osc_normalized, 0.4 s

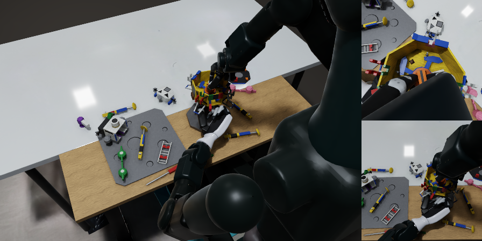R 475 -39 175, 33 29 -90, 71 -71 3, 12, tips -32 66 212, -23 96 206, -28 67 143, -46 80 131, -69 89 130. L 469 -42 103, 93 -32 17, -29 -94 -20, 41, tips 6 62 219, 0 122 214, 16 73 153, 34 84 140, 58 94 142. Camera -140 383 901, 56 -28 -78, -45 -89 0

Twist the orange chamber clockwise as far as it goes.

[-0.011, -0.001, -0.013, -0.003, 0.010, 0.001, 0.42, 0.005, -0.024, 0.006, 0.002, 0.015, 0.006, 0.000, 0.000, 0.000, 0.000, 0.000, 0.000, 0.000, 0.000, 0.000, 0.004, -0.004, 0.016, -0.010, -0.008, -0.006, -0.25, -0.010, -0.044, 0.001, -0.005, 0.020, 0.000, 0.000, 0.000, 0.000, 0.000, 0.000, 0.000, 0.000, 0.000, 0.000]
